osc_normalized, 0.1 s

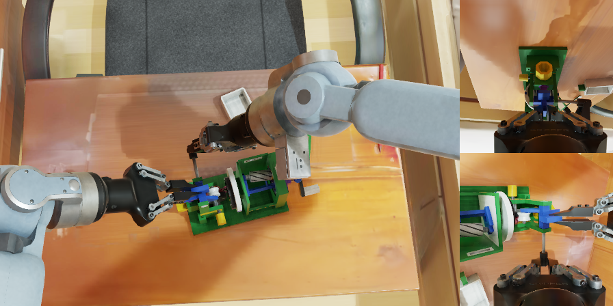R 432 38 105, 7 59 -80, -16 80 58, 12. L 361 38 114, 17 -78 -61, 98 21 0, 8. Camera 102 -2 1099, 31 -2 -95, -5 -100 0

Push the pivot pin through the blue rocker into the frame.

[-0.005, -0.002, 0.000, 0.000, 0.000, 0.000, 1.00, 0.000, 0.000, 0.000, 0.000, 0.000, 0.000, 1.00]
